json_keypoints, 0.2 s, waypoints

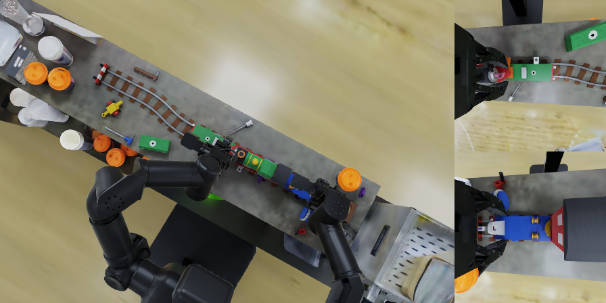R 513 -214 38, 0 0 -100, 100 7 0, 64. L 481 169 110, 24 1 -97, 97 6 24, 38. Camera 389 102 1438, 6 4 -100, 52 -85 0
{"right": {"points": [513.1, -213.7, 158.1, 470.6, -217.0, 38.3, 554.5, -211.0, 38.0]}, "left": {"points": [452.6, 168.2, 226.9, 509.5, 171.1, 117.3, 453.0, 167.5, 103.4]}}

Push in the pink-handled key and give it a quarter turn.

{"right": {"points": [513.3, -213.8, 158.0, 490.4, -215.3, 38.2, 534.0, -212.2, 37.8]}, "left": {"points": [487.7, 172.4, 231.0, 516.1, 173.9, 110.9, 458.5, 169.6, 111.1]}}
